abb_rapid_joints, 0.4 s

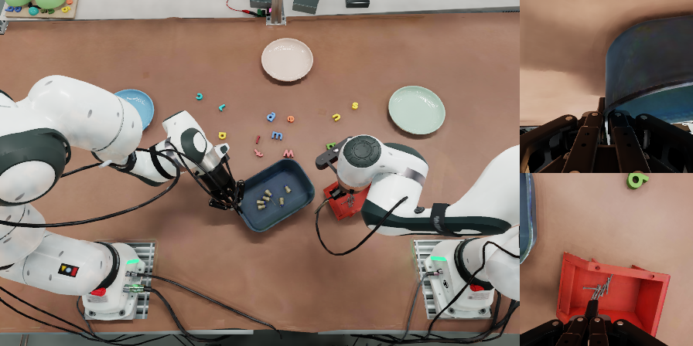R joints 30 -7 32 -151 -7 138 36, 209 -197 118, 7 -17 -98, 50 -85 18, 1. L joints -14 17 -29 -145 -60 133 -17, 164 139 58, -60 -46 -66, 49 -86 14, 5. Camera -50 57 1034, 33 1 -94, -1 -100 -2
T_ROB_R: MoveAbsJ [30.0,-7.2,31.7,-151.3,-6.9,137.9,35.9], vmax, fine, tool0;
T_ROB_R: g_MoveTo 1.4;
T_ROB_L: MoveAbsJ [-14.3,17.4,-29.5,-145.3,-60.3,132.6,-17.4], vmax, fine, tool0;
T_ROB_L: g_MoveTo 5.1;

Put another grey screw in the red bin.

T_ROB_R: MoveAbsJ [26.1,-2.1,31.8,-154.7,-13.8,143.9,44.4], vmax, fine, tool0;
T_ROB_R: g_MoveTo 0.0;
T_ROB_L: g_MoveTo 0.1;
